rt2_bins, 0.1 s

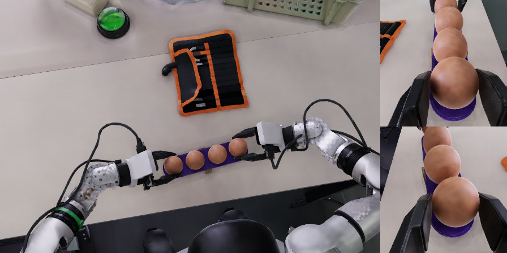R 250 -94 60, 7 91 -42, 100 -8 -1, 43. L 234 57 64, 8 -93 -35, -100 -9 2, 43. Camera 68 50 933, 28 -5 -96, -17 -99 0

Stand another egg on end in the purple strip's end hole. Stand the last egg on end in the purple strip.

0 128 128 128 128 128 128 140 128 128 128 128 128 128 143
